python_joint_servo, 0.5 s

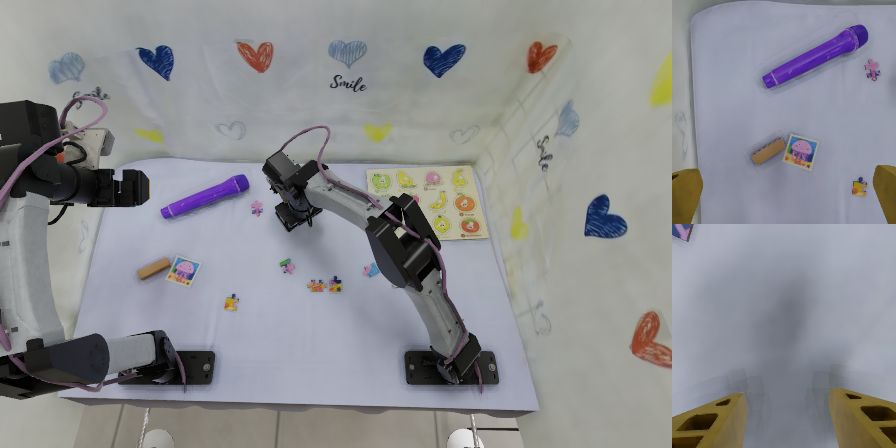R joints 45 131 107 -52 3 8, 358 39 45, 21 14 -97, 60 -80 1, 44. L joints 12 76 97 -84 6 10, 268 352 308, 47 0 -89, 1 -100 1, 94. Camera -114 -46 907, 46 -1 -89, 0 -100 1
right.servo_j([0.789, 2.278, 1.867, -0.904, 0.047, 0.132])
right.gripper.move(0.044)
left.servo_j([0.216, 1.325, 1.688, -1.461, 0.101, 0.180])
left.gripper.move(0.094)

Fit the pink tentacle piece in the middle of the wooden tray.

right.servo_j([0.882, 2.473, 2.187, -0.898, 0.172, 0.390])
